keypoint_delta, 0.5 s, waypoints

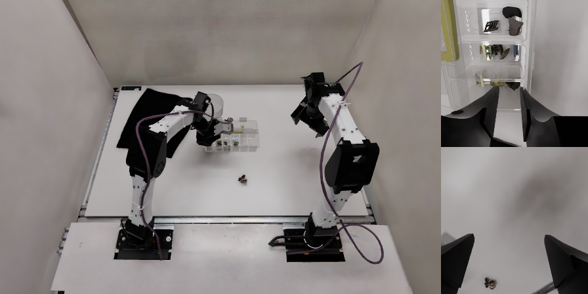R 339 788 571, 29 91 29, 71 -1 -70, 86. L -51 899 579, 48 88 3, 0 4 -100, 28. Camera 954, -1 85 52, 100 1 0

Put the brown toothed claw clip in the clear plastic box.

R499500501505501495499500502 L510430485505500503495500517
